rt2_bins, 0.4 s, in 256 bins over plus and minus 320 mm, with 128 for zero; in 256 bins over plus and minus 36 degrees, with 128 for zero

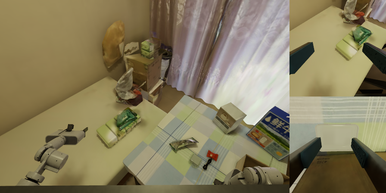R 211 -398 54, 0 0 -100, 74 -67 0, 57. L 530 420 188, 76 1 -65, -1 -100 -4, 94. Base. Camera 57 -2 949, 71 0 -71, 0 -100 0

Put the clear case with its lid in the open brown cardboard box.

0 129 127 126 128 127 130 1 128 128 128 128 128 128 0 128 128 128
